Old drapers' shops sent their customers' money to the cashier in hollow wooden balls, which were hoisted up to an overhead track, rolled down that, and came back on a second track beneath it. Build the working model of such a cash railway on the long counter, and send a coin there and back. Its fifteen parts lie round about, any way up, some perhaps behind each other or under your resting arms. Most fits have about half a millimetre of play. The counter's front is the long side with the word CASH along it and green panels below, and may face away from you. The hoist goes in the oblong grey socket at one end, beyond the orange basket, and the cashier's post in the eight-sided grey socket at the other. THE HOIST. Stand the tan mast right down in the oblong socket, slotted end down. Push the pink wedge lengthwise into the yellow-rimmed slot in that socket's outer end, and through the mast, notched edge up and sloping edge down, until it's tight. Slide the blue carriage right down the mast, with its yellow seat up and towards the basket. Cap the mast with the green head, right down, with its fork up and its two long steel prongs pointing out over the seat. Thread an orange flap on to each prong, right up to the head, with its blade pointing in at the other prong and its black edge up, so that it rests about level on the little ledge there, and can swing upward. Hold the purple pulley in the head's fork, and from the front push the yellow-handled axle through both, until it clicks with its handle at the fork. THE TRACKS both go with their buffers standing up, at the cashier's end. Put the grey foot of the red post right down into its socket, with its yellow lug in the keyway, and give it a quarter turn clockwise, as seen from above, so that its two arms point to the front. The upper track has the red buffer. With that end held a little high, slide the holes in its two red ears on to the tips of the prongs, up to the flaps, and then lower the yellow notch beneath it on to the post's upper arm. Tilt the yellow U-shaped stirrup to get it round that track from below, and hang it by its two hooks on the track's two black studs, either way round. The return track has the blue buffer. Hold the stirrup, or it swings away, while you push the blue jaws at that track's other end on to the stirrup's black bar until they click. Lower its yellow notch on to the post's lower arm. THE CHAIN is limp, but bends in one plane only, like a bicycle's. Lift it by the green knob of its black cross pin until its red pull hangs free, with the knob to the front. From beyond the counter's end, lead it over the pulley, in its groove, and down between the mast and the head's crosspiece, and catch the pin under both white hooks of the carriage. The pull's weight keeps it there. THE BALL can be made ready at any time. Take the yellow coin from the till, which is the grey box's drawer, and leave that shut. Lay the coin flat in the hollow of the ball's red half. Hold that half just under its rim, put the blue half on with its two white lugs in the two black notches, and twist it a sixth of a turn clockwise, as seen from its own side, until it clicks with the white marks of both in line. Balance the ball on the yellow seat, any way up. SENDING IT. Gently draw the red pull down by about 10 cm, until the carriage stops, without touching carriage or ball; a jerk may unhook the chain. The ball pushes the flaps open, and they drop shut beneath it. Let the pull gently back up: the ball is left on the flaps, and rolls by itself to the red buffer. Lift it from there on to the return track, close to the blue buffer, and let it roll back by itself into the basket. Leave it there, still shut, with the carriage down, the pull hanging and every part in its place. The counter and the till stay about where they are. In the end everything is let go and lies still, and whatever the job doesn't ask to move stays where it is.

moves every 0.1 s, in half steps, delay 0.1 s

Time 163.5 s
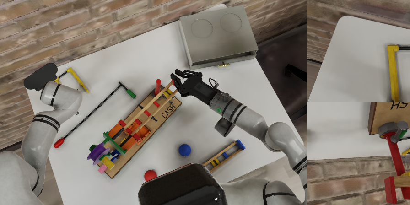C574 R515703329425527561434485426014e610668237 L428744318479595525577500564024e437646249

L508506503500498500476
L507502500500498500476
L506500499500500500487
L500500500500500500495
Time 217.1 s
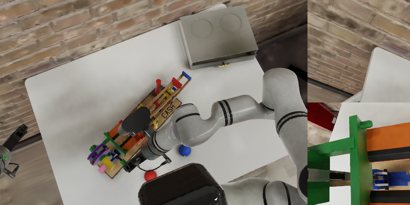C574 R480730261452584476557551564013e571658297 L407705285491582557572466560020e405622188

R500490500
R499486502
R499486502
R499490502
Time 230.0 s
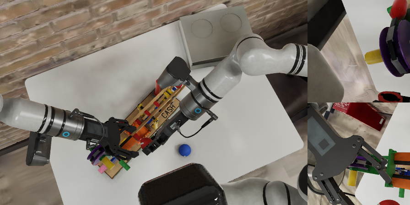C574 R498684271440564453534574557040e600631302 L490677273577563490487531594061e412627231

R503500495445540479490e515536481 L503494499
R500500496445540479490e517538477 L502496501
R500500493446540480490
R500500496447540478490
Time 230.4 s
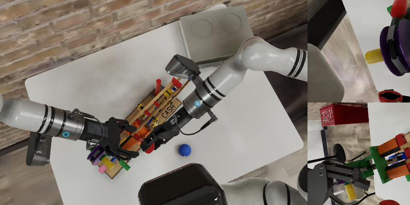C574 R498684271434554448558581511040e603636299 L490676273577563490487531594061e412627231

R502500497449538480490
R503500499464528486490
R503502499475518491490e513516482
R504502498487508494490e506514490
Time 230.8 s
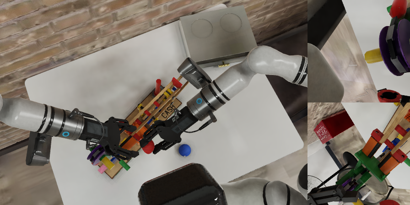C574 R497683271427546449565571471040e607638296 L490676273577563490487531594061e412627231

R502502497
R502502497
R503502495
R503502495
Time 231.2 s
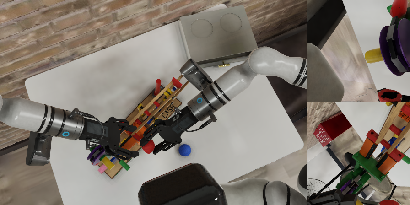C574 R498684271427545449565569467040e608640295 L490676273577562490487531594061e412627231

R502502497
hold
R502502497
R502500497
R502500497
R502502497
R502502497
R502502497
R502502497
R502502497
R502500497
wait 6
L512508500
L522516499501502498500
L528524497
L525528497
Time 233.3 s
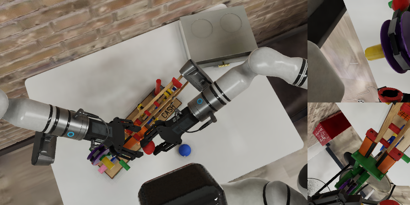C574 R498684271427545449565569468040e608640295 L493677273578561489489531594061e413628232

L524526496
L521524497
L517522499
L514520500
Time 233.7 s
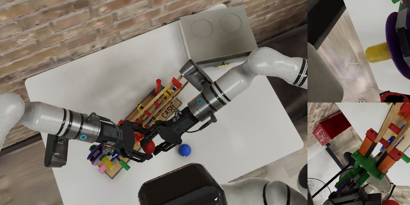C574 R498684271427545449565569468040e608640295 L499681273578561489489531594061e414631233

L506512499500500500460
L500506500500500500460
L497506501499500502460
L498504499499500502462
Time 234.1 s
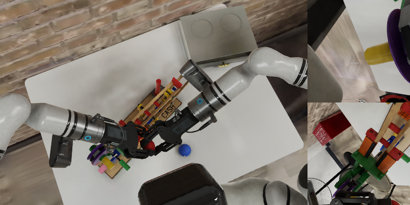C574 R498684271427545449565569468040e608640295 L500683272579561489489531594039e414632233

L497504501501500503462
L497504501501500503462
L497504501
L497504501
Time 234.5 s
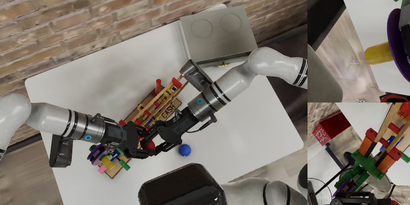C574 R498684271427546449565569468040e608640295 L500683273578561489489531594039e414632234

L497504501
L497504501
L497504501
L498502499
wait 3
R500500500500500500514
R500500500500500500510
R500500500500500500508
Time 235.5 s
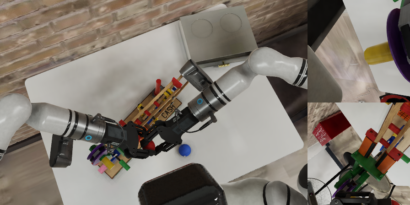C574 R498684271427546449565569468044e608640295 L500683272578562489489531594039e414632234

hold
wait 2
R515490510
R529482521
R537480528
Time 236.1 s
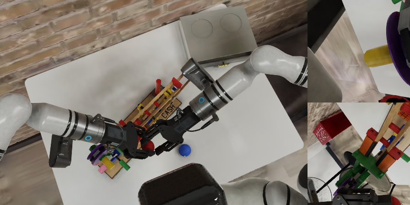C574 R499682272427545449565569468049e609639294 L500684272578562489489531594039e414632233

R539480525
R524490515
R508500505
hold
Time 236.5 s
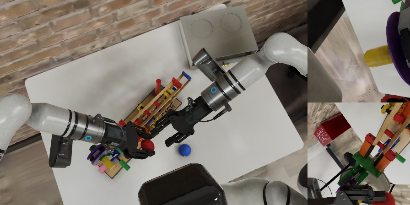C574 R505679276427546449565569468049e612636293 L500684272578562489489531594039e414632233

hold
R511506512494506491506 L501500506509506496490
R519514526490512482506 L504498509519512493490
R535526553482526465505 L506500516535524489490
R546534569474536451500 L508502521552534485490
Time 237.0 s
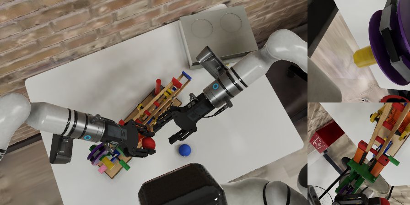C574 R508681280428549452569560458054e612633294 L501683274580560490497520598039e415634234

R552538578475544446500 L510504525557536484490
R552534575476546449500e499454509 L510506525559536485490
R552534578476548452500e497462508 L508506524561534486490
R552536575478550453500 L508506524561532486490
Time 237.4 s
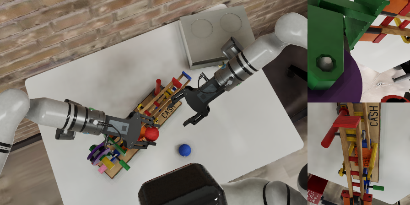C574 R518689295435566462565521427055e613622296 L503682280584554494523475594039e418640235

R550536574481554455500 L508506524561532486490
R549534576483556456500 L508508521562532487490
R551534577485558460500 L509508520563530490490
R548532578487560461500 L509508520563528490490
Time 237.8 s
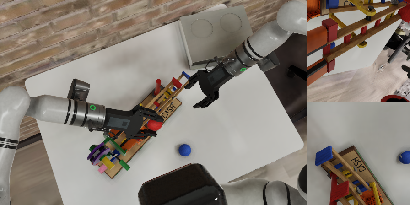C574 R530697312448582476525488404055e610614298 L504682285589546498539428558039e422646236

R549532576489562462500e485486509 L508508521563528490490
R546530577493562467500e484494511 L506512520563526490490
R548534573493564470500 L507512519566524492490
R548536573495566471500 L506512516566524492490
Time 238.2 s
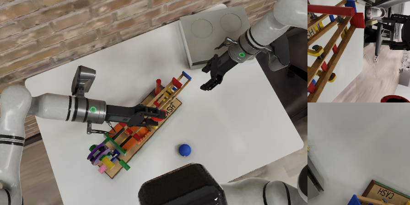C574 R539704326461591488479479405055e607611300 L505682290592540501540409514039e426650237

R546532577500566474500 L504514519565522494490
R544532576502566475500 L505514518567522495490
R546534577504568479500 L506514516569520496490
R544534576506568480500e473516516 L506516516566520497490e528524504
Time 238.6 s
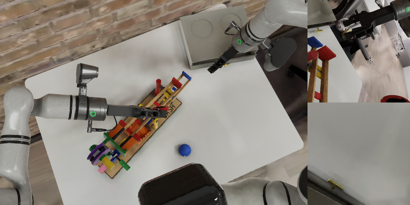C574 R550711341477597503431486429055e602609303 L506684294594534505533414460039e429654238

R547534575508568484500e474522514 L506518516568518498490e527522505
R546536574511566486500 L510520511567518500490
R536528556509548489500 L506520513567516500490
R519518538508528495500 L505522515568514501490
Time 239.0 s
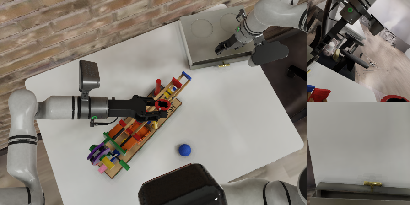C574 R560718356494599516404498472055e596612306 L507686298595528509523447419039e434658238

R507510519504514498500 L507520511567514502490
R503504507 L507520511566512504490
L505518508548508502490
L502516504529506502490
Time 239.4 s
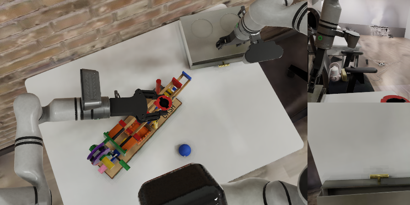C574 R562719360497598519402500481055e594614307 L508689301596524513515493401039e436660238

L503510499512504503490
L504506498
L501506498
L501506498
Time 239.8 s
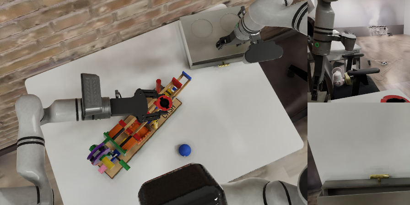C574 R562719360497598519402501481055e594614307 L508690301596523514514502401039e437660239

L501504498
L502504497
L501506498
L499506497
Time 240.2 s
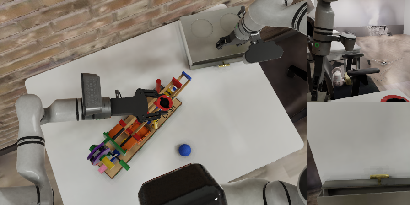C574 R562719360497598519402501481055e594614307 L508690301596523514513502401039e437660239

L499506497
L501506498
L499506497
L500504496
